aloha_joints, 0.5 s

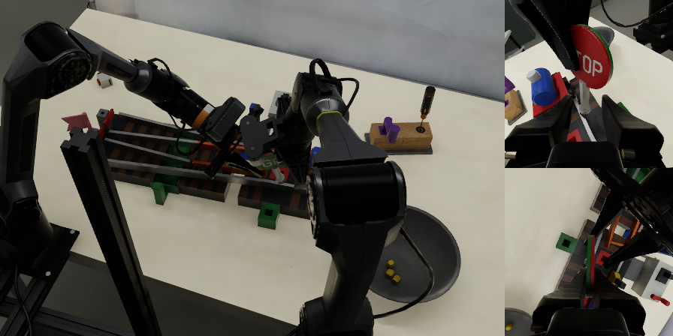R joints 25 86 -58 14 52 -102, 261 -100 169, 14 27 -95, 81 53 26, 6. L joints -30 116 -59 90 -59 -21, 271 -63 128, -10 -92 -38, -91 24 -34, 34. Camera -360 -317 960, 57 25 -78, 40 -92 0
[-0.520, 2.017, -1.024, 1.563, -1.028, -0.368, 0.34, 0.431, 1.501, -1.013, 0.238, 0.914, -1.788, 0.06]

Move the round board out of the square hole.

[-0.572, 2.053, -1.045, 1.494, -0.987, -0.330, 0.35, 0.431, 1.501, -1.013, 0.238, 0.914, -1.788, 0.00]
